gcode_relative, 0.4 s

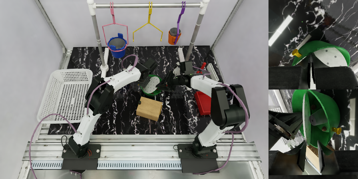R 353 -124 89, 36 67 -64, -20 -62 -76, 26. L 398 -39 41, 43 3 -90, 73 -61 32, 0. Camera -119 10 850, 51 2 -86, 0 -100 -2

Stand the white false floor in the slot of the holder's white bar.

T1 G91 G1 X0.4 Y-0.9 Z0.2 A-0.2 B0.1 C0.2 S25.4
